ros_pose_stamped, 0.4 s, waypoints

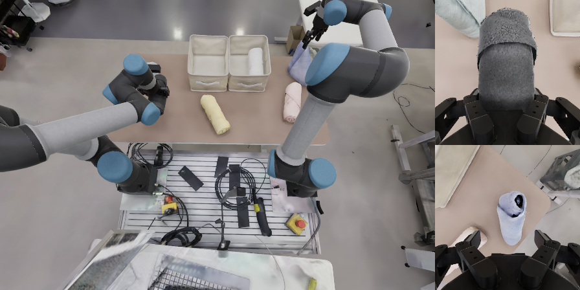R 671 -454 227, -2 -2 -100, 61 -79 1, 85. L 383 309 148, 20 0 -98, 0 -100 0, 67. Camera -187 5 1000, 35 0 -94, 3 -100 1
right_pose: {position: {x: 0.6708, y: -0.4542, z: 0.2273}, orientation: {x: 0.946, y: 0.325, z: -0.012, w: 0.009}}
right_gripper: {position: 0.0848}
left_pose: {position: {x: 0.3826, y: 0.3090, z: 0.1484}, orientation: {x: -0.995, y: 0.000, z: -0.102, w: 0.001}}
left_gripper: {position: 0.0667}

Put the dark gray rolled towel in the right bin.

right_pose: {position: {x: 0.6632, y: -0.4793, z: 0.2366}, orientation: {x: 0.936, y: 0.353, z: -0.001, w: 0.001}}
right_gripper: {position: 0.0850}
left_pose: {position: {x: 0.4813, y: 0.1982, z: 0.1964}, orientation: {x: -0.995, y: 0.000, z: -0.102, w: 0.000}}
left_gripper: {position: 0.0267}
